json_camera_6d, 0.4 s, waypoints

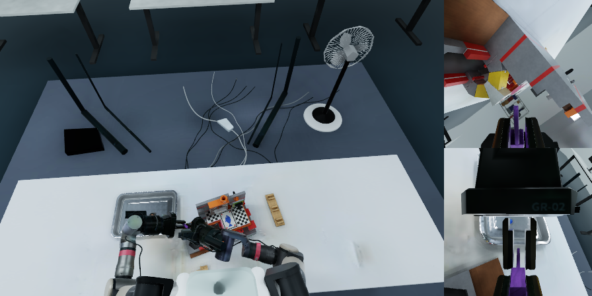R -159 384 1268, -73 -10 68, 12 -99 -1, 14. L -196 378 1293, 87 11 47, 12 -99 -1, 14. Camera 1426, -2 -57 -82
{"right": {"position": [-0.159, 0.384, 1.268], "rotation": [-0.677, -0.077, -0.732, 0.123, -0.992, -0.009], "gripper": 0.014}, "left": {"position": [-0.196, 0.378, 1.293], "rotation": [-0.470, -0.067, 0.880, 0.124, -0.992, -0.009], "gripper": 0.014}}

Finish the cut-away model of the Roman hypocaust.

{"right": {"position": [-0.159, 0.384, 1.268], "rotation": [-0.676, -0.076, -0.733, 0.123, -0.992, -0.010], "gripper": 0.000}, "left": {"position": [-0.258, 0.370, 1.259], "rotation": [-0.471, -0.067, 0.880, 0.124, -0.992, -0.009], "gripper": 0.014}}
